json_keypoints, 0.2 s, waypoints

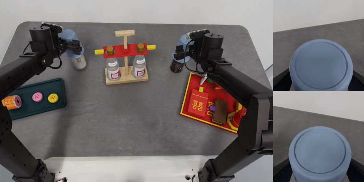R 521 -247 172, 83 23 -50, 27 -96 0, 68. L 541 252 169, 83 -21 -51, -24 -97 1, 69. Camera -2 -12 747, 46 -3 -89, -1 -100 3
{"right": {"points": [421.2, -274.7, 232.4, 509.3, -204.3, 172.2, 533.2, -289.5, 172.4]}, "left": {"points": [441.0, 277.5, 230.3, 530.6, 208.7, 170.1, 551.8, 295.2, 168.8]}}

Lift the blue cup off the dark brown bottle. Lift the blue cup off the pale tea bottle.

{"right": {"points": [421.7, -273.8, 230.7, 514.9, -223.1, 169.8, 527.6, -268.9, 169.8]}, "left": {"points": [441.3, 277.5, 230.0, 535.8, 228.3, 169.8, 547.4, 275.5, 169.0]}}
